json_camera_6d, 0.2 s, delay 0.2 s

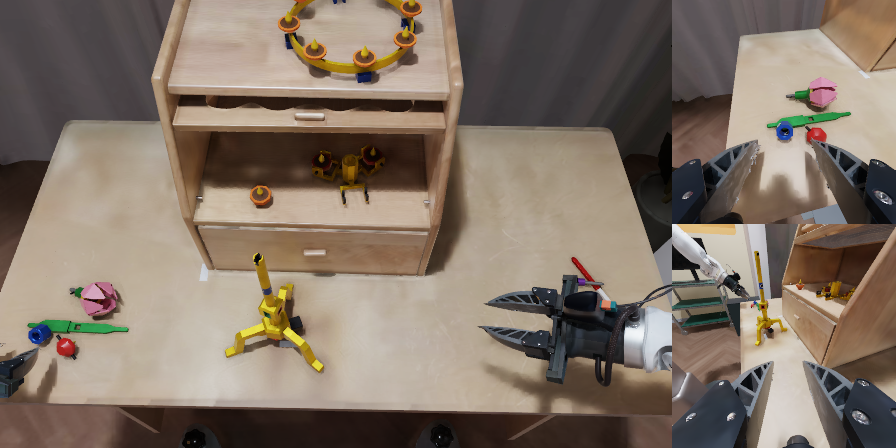R 215 130 734, -86 -4 51, 33 -81 49, 35. L -507 198 815, 16 -22 96, 98 18 -12, 66. Camera 861, 0 -52 -85
{"right": {"position": [0.215, 0.130, 0.734], "rotation": [-0.398, -0.589, -0.704, 0.328, -0.807, 0.490], "gripper": 0.035}, "left": {"position": [-0.507, 0.198, 0.815], "rotation": [0.149, -0.959, -0.241, 0.976, 0.182, -0.120], "gripper": 0.066}}

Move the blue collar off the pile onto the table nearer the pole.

{"right": {"position": [0.215, 0.130, 0.734], "rotation": [-0.397, -0.589, -0.704, 0.330, -0.807, 0.490], "gripper": 0.036}, "left": {"position": [-0.505, 0.197, 0.830], "rotation": [0.149, -0.959, -0.241, 0.976, 0.182, -0.120], "gripper": 0.040}}
